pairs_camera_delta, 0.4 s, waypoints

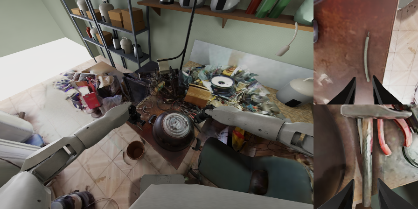R 351 142 868, -14 49 86, 90 -30 31, 34. L -173 158 845, 6 63 77, -57 66 -49, 25. Base. Head 0 54. Camera 837, -1 -59 -80

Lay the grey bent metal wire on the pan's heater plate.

R: position x=+0 y=-7 z=+1 rotation rx=+0.5 ry=+0.0 rz=+0.1 grip=+1 | L: position x=+1 y=+2 z=+1 grip=+1 | base forward=+0 left=+0 turn_left=+0.0
